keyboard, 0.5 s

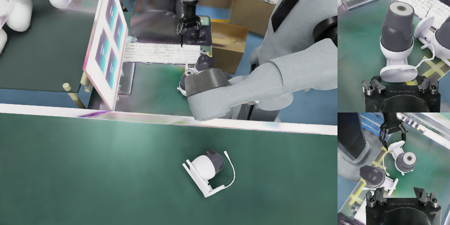R 91 731 726, 5 95 -30, -89 -9 -45, 71. L 161 916 558, -46 80 38, 63 -1 78, 80. Camera 947, 0 89 46, 100 0 0

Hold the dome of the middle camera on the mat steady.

R> x1 L> f8 x15
